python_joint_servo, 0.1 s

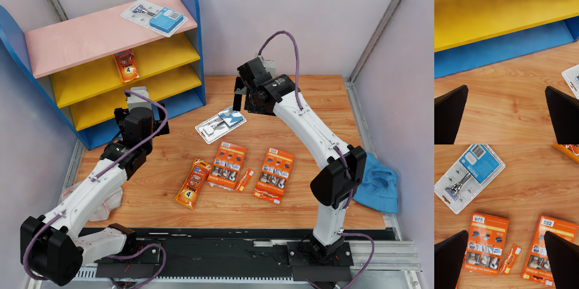R joints 32 108 113 -59 21 33, 409 -98 238, 64 -1 -77, -11 -99 -7, 89. L joints -23 65 52 -11 -32 -12, 358 247 242, 91 19 -36, 19 -98 -3, 90. Camera -159 0 965, 51 2 -86, 1 -100 -2
right.servo_j([0.558, 1.889, 1.967, -1.036, 0.369, 0.579])
right.gripper.move(0.089)
left.servo_j([-0.405, 1.140, 0.908, -0.185, -0.563, -0.205])
left.gripper.move(0.090)

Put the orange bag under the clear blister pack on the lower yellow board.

right.servo_j([0.483, 1.848, 1.874, -0.847, 0.221, 0.366])
right.gripper.move(0.090)
left.servo_j([-0.475, 1.050, 0.770, -0.151, -0.546, -0.214])
